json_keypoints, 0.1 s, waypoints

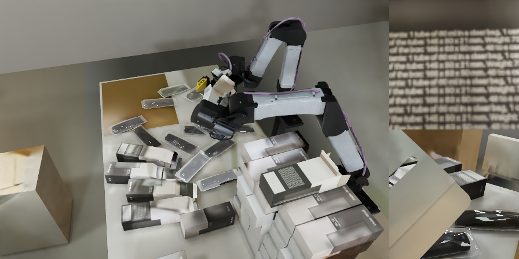R 378 -254 160, 91 40 -7, 40 -90 14, 94. L 448 -46 210, 6 -82 -57, -71 36 -60, 63. Camera 698 656 859, -21 -71 -68, -96 28 0
{"right": {"points": [268.2, -301.5, 167.9, 355.0, -202.2, 151.9, 400.9, -305.1, 167.9]}, "left": {"points": [440.9, 52.1, 278.3, 418.3, -31.4, 185.3, 477.3, -61.6, 235.2]}}

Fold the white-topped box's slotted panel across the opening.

{"right": {"points": [257.2, -310.6, 180.0, 348.3, -214.5, 169.3, 389.4, -318.8, 190.5]}, "left": {"points": [439.6, 53.0, 275.5, 417.1, -31.1, 183.8, 474.0, -60.2, 230.9]}}
